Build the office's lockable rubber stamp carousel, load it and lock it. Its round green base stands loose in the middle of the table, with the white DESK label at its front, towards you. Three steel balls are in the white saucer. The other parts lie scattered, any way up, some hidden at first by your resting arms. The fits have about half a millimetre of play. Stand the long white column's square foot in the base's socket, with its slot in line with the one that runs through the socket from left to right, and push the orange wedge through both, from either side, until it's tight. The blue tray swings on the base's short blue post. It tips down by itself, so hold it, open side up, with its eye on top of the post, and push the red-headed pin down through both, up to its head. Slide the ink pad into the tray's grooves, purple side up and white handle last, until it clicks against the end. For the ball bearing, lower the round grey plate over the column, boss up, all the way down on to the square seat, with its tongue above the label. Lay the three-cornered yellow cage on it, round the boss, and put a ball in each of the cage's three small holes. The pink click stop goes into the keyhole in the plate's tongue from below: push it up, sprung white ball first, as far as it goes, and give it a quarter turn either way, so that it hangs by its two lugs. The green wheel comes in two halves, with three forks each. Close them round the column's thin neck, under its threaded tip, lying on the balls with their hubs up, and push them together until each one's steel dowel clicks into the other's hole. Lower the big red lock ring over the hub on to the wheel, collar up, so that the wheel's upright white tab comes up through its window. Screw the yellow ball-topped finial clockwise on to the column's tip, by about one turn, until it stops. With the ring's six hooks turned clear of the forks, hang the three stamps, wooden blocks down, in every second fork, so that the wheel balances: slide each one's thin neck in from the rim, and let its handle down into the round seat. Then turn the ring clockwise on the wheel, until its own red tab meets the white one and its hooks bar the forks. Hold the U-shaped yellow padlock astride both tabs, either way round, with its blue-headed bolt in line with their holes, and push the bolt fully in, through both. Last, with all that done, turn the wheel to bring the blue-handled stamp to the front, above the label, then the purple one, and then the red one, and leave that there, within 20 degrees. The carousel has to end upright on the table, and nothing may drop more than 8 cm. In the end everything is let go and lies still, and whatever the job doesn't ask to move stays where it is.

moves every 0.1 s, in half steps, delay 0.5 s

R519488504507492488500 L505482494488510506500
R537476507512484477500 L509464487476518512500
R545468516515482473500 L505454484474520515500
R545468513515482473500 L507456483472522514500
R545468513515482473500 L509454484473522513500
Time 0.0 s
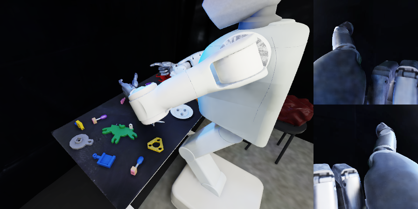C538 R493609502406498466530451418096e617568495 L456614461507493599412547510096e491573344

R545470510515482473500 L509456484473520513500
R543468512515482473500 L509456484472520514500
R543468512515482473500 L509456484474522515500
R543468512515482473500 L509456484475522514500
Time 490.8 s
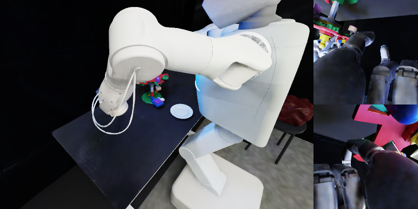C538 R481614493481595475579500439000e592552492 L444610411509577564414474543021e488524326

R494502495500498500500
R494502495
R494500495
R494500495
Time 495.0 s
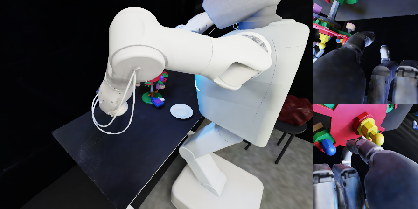C538 R502595480470590468541482410000e606516494 L444610411509577564414474543022e488524326

R518504496496508502500e498472486
R520506493493512502500e497466483
R522506491495512504500
R524510491493512502500
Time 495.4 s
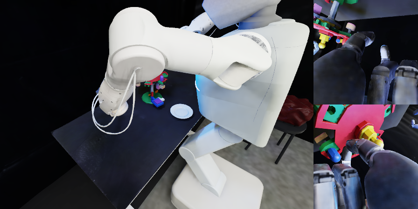C538 R508595478466588466536478409000e609512493 L444610411509577564414474543022e488524326

R525510493493512502500
R523510492492516504500e498480489
R522512491490520503500e491476486
R520510490493518502500
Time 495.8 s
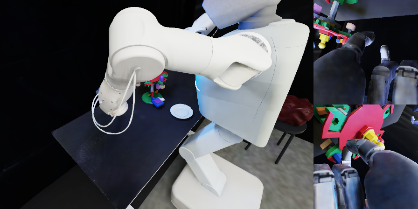C538 R512597476462586465529475408000e610509491 L444610411509577564414474543022e488524326

R516508492493514502500
R512508494492516501500
R512510491492520501500e484490491
R513512489492520501500e479486487
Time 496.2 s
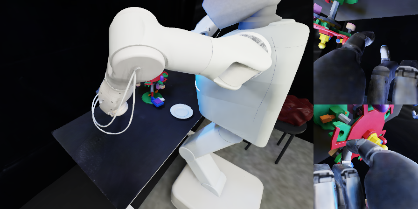C538 R517599474457583464519469407000e612508491 L444610411509577564414474543022e488524326

R505506494496512502500
R504506495494514501500
R504508491490520500500e485500497
R506510492490520500500e482498494
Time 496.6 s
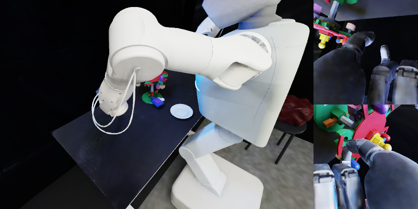C538 R520601472451580465508464407000e612508492 L444610411509577564414474543022e488524326

R504504495497512500500
R502504494496512499500
R500506493491516498500
R500508493491518498500e473484483
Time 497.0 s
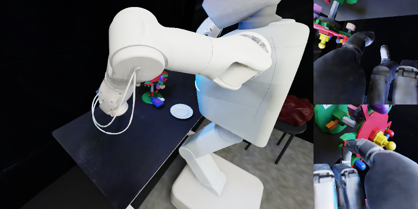C538 R522603471446577467496459409000e609508491 L444610411509577564414474543022e488524326

R501506496494516498500e462466467
R498500499500508500500
R498502496497508500500
R498504496496512499500
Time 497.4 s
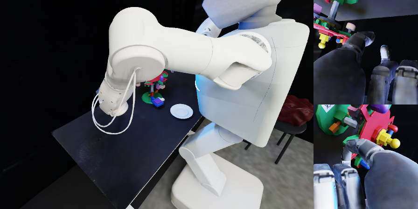C538 R522604469443576469486454412000e606508490 L444610411509577564414474543022e488524326

R496504495496512499500
R496504495494512498500
R498502496494512498500
R498502496494512498500
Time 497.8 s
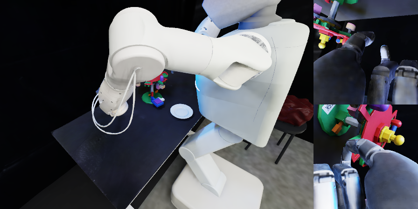C538 R522605468440575472477450416000e601505486 L444610411509577564414474543022e488524326

R495502496494512498500
R495504496494512498500e480490483
R496504495496514499500e480490483
R495502494496512499500
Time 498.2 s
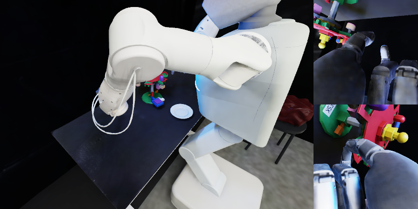C538 R522606467439575474468447422000e598503484 L444610411509577564414474543022e488524326

R497502498496506499500
hold
Re495494494
Re496494492
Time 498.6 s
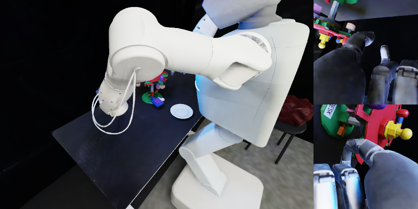C538 R521607466437574476460443428000e595502482 L444610411509577564414474543022e488524326

hold
hold
hold
hold
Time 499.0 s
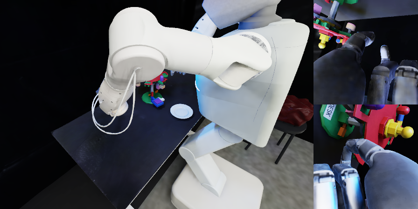C538 R521607466437574477457442431000e594502481 L444610411509577564414474543022e488524326

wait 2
R492508497
R485516494
R483520493500500497500e460498470
R488514496e464484461
R487512498501496498500
R484518498
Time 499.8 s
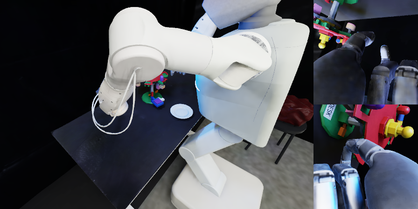C538 R520607466437574477457442431000e592501480 L444610411509577564414474543022e488524326

R487516498500496497500e472494470
R495506511498490499500e484480468
R499500524500484500500
R502500524500486500500
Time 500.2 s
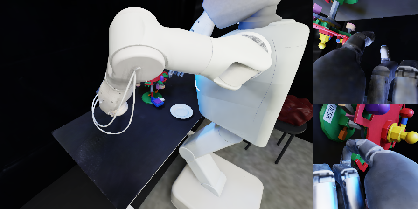C538 R517611465437575477456442431000e587501475 L444610411509577564414474543022e488524326

R501500523500488500500
R498500526500486500500
R498500526500486500500
R495500526500488500500
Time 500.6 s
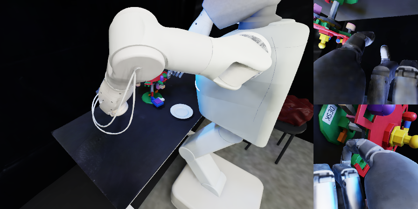C538 R515613467440575473460442429000e583500471 L444610411509577564414474543022e488524326

R494500528500486500500e515508521
R495500526500486500500e517510525
R494500525500488500500
R491500526500486500500
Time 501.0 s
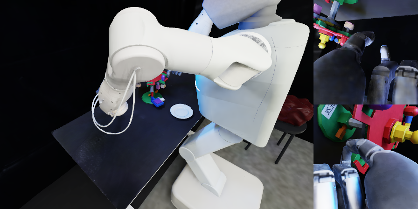C538 R515613472443575467468442425000e584499471 L444610411509577564414474543022e488524326

R491502523500486500500
R489502522500486500500
R488502523500486500500e504514515
R486502522500488500500e505516516
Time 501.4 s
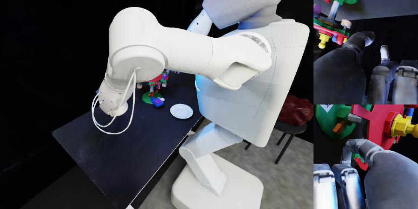C538 R514613477446575461476442422000e586500474 L444610411509577564414474543022e488524326

R485502521498490499500
R483500520498488499500
R486500519500488500500
R484502518501488498500
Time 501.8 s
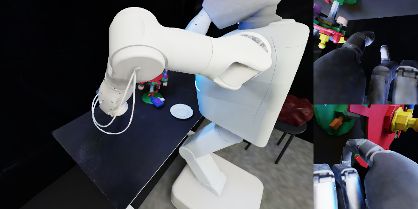C538 R511613482450575456485442420000e586501475 L444610411509577564414474543022e488524326

R480502517501488498500
R481502516500488500500e498520513
R479502515500488500500e501522516
R478502513500490500500
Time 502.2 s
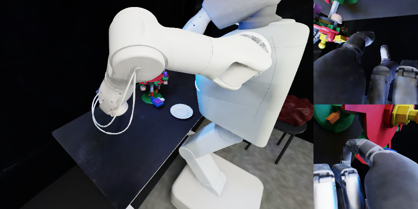C538 R508613487455574451492442419000e586504477 L444610411509577564414474543022e488524326

R479502512498490499500
R477502511498490499500
R476502509500490500500
R477502508500490500500
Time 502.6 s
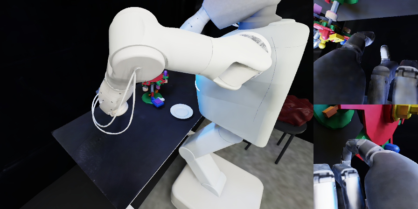C538 R504613490459575448499442418000e584507478 L444610411509577564414474543022e488524326

R478502506500490500500
R475502507501490498500e494528508
R475502504501490498500e494530508
R476502502500490500500
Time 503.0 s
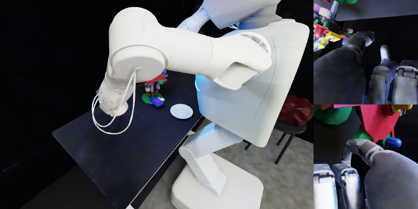C538 R498613493463574444505442419000e582512479 L444610411509577564414474543022e488524326

R474502501500490500500
R474502501498492499500
R474504498498490499500
R475504497500490500500
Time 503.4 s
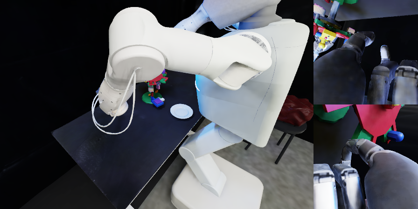C538 R493613495468575442511442419000e579517479 L444610411509577564414474543022e488524326

R476502495500492500500
R485500497e498522506
R488502496501494498500e500522507
R486502499500494500500
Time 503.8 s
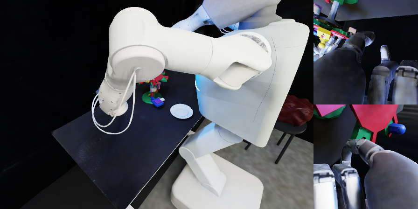C538 R487613495472574439517442421000e576522479 L444610411509577564414474543022e488524326

R485502494500494500500
R486502495500494500500
R488502493500494500500
R489502495
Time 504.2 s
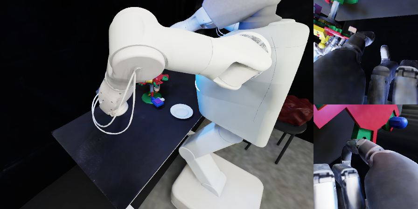C538 R483613494475574438521442422000e574527478 L444610411509577564414474543022e488524326

R489502495500496500500
R491502496501494498500
R492502494
R494502495500496500500e500516503
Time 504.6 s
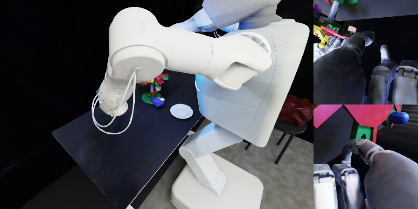C538 R480613494477574437524442422000e572531478 L444610411509577564414474543022e488524326

R495500496e502518504
R496502499
R496500499
R495502496498496499500
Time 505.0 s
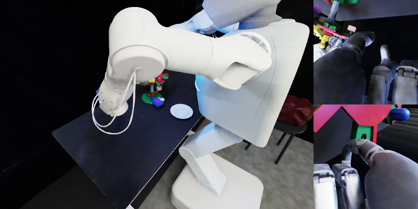C538 R478613493480575437527442423000e571534476 L444610411509577564414474543022e488524326

R494502495
R495502494
R496500495501498498500
R495500496501496498500
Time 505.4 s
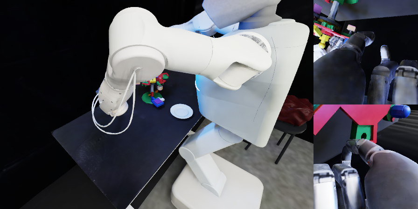C538 R476613492480574436528442424000e570536476 L444610411509577564414474543022e488524326

R494502495
R494502495500498500500
R495502496
hold
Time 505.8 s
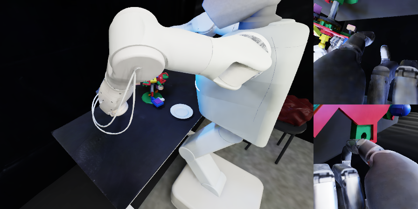C538 R475613492482574436529442424000e569539475 L444610411509577564414474543022e488524326

hold
hold
hold
R511500505500510500500
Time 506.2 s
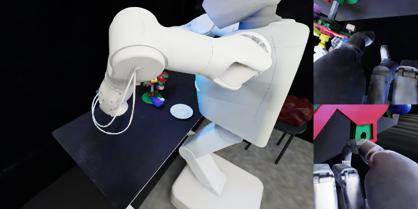C538 R474613491483574435531442425000e568541474 L444610411509577564414474543022e488524326

R520500510500520500500
R519496514500522500500
R511498508500512500500
R516480522500510500500
R526464536500514500500
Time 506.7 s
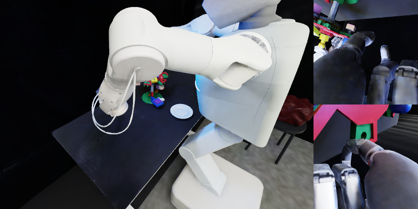C538 R474614491482574435530442424000e568540474 L444610411509577564414474543022e488524326

R520466537502512501514
R513478522500506500514
R507490510500502500534
R502496504500502500525
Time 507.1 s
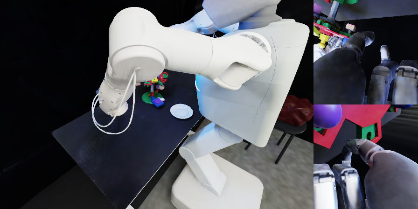C538 R478613493475574438520441422000e572533478 L444610411509577564414474543022e488524326

R499500502500500500512
hold
hold
hold
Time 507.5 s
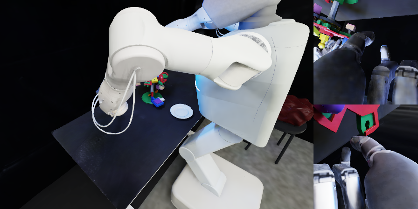C538 R481607498471574440516442420017e576527481 L444610411509577564414474543022e488524326

hold
R500500500500500500524
R500500500500500500524
R500500500500500500513
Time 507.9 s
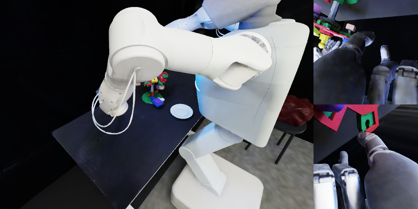C538 R481607499471574440515441420034e576527481 L444610411509577564414474543022e488524326

hold
hold
hold
hold
hold
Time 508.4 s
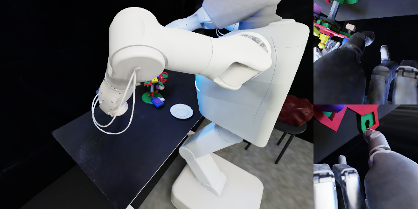C538 R481607499471574440515441420056e576527481 L444610411509577564414474543022e488524326

hold
hold
hold
hold
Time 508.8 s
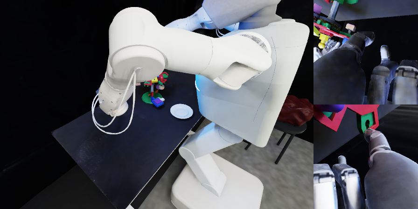C538 R481607499471574440515441420057e576527481 L444610411509577564414474543022e488524326

hold
hold
hold
hold
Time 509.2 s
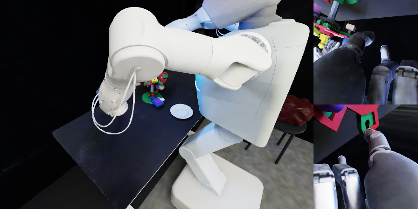C538 R481607499471574440515441420057e576527481 L444610411509577564414474543022e488524326

hold
hold
hold
hold
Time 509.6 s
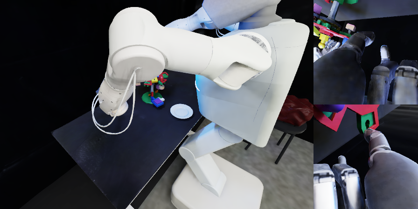C538 R481607499471574440515441420057e576527481 L444610411509577564414474543022e488524326

done
